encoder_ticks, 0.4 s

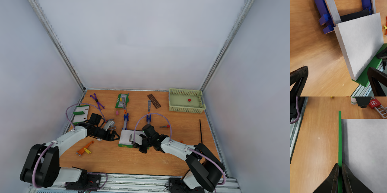R joints 45 89 42 -5 -33 -31, 192 14 80, -2 75 -66, 100 -3 -7, 5. L joints -10 84 44 -37 39 3, 247 155 81, 7 -65 -76, -33 -73 60, 92. Camera -51 -64 895, 63 2 -77, 3 -100 0
2555,3066,2528,1990,1668,1696,5,1937,3001,2554,1630,2493,2079,92

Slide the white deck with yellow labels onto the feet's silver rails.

2554,3083,2525,1998,1669,1687,0,1937,3001,2554,1630,2493,2079,92
